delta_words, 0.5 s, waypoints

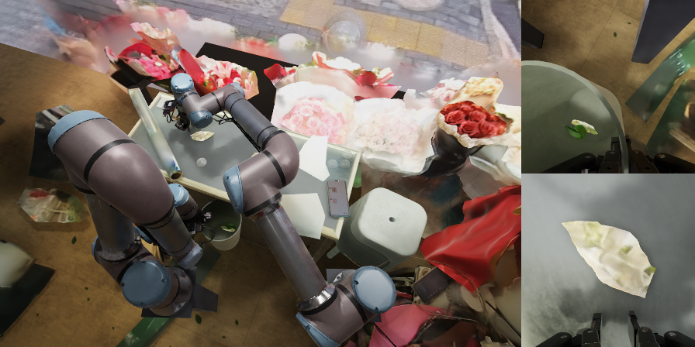R -337 1014 773, -16 98 14, -63 0 -78, 29. L -267 1109 347, 7 100 0, -98 7 -16, 5. Camera 1033, -2 89 46, 100 2 0

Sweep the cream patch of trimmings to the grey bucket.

R right 33 down 1 near 1 tipnear 1 cw 3 open 1 L right 0 tipaway 0 close 5
